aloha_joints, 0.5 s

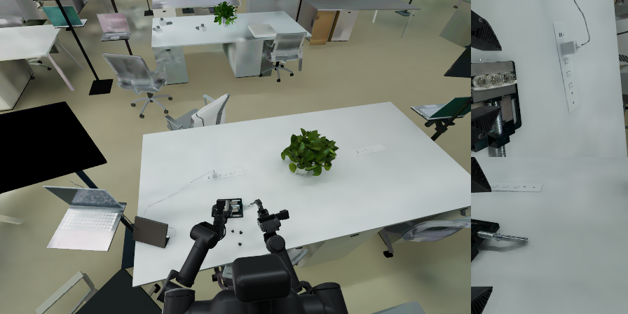R joints -7 -1 16 -101 -88 -3 -56, 556 -100 91, 72 13 -68, -66 -20 -73, 108. L joints -17 16 -26 -103 40 49 34, 582 111 99, 81 -8 -58, -10 -99 0, 73. Camera -50 78 1301, 65 -3 -76, -3 -100 2
[-0.298, 0.288, -0.445, -1.805, 0.707, 0.860, 0.590, 0.67, -0.130, -0.021, 0.276, -1.761, -1.536, -0.051, -0.985, 1.00]

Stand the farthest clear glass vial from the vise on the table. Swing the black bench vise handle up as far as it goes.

[-0.316, 0.319, -0.478, -1.797, 0.759, 0.831, 0.622, 0.67, -0.225, -0.018, 0.361, -1.627, -1.632, -0.243, -0.945, 1.00]
